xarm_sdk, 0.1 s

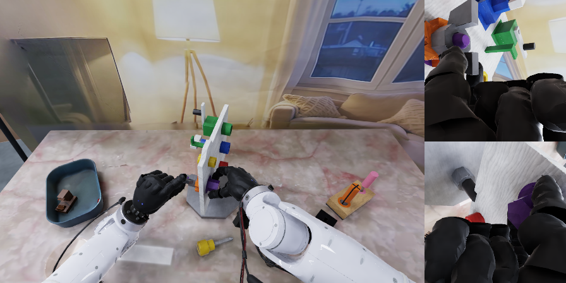R 461 -14 180, 17 93 -32, -89 28 35, 18, tips -3 -129 177, -13 -170 182, -18 -134 104, -4 -136 98, 14 -135 95. L 456 60 201, 23 -95 -19, 36 -10 93, 7, tips 20 144 189, 16 162 177, 1 131 108, 14 131 99, 30 132 94. Camera 91 -13 720, 71 0 -71, 1 -100 0
right.set_servo_cartesian([460.7, -13.6, 180.3, 131.9, 61.8, -152.0])
right.set_gripper_position(160)
right.move_thumb(-3.4, -128.8, 177.3)
right.move_index(-12.7, -170.2, 182.0)
right.move_middle(-17.8, -134.2, 104.3)
right.move_ring(-4.0, -136.0, 98.0)
right.move_little(13.6, -134.6, 95.3)
left.set_servo_cartesian([456.1, 60.2, 201.3, 101.8, 18.4, 17.2])
left.set_gripper_position(61)
left.move_thumb(19.7, 143.9, 189.0)
left.move_index(15.9, 162.0, 176.5)
left.move_middle(0.8, 130.7, 108.3)
left.move_ring(13.9, 130.8, 98.7)
left.move_little(30.1, 131.7, 94.1)

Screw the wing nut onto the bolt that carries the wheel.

right.set_servo_cartesian([456.6, -10.0, 178.1, 120.7, 54.5, -160.6])
right.set_gripper_position(0)
right.move_thumb(-1.3, -128.8, 176.6)
right.move_index(-13.1, -170.7, 182.3)
left.set_servo_cartesian([456.1, 60.2, 201.3, 101.8, 18.5, 17.2])
left.set_gripper_position(0)
left.move_thumb(20.1, 144.5, 188.6)
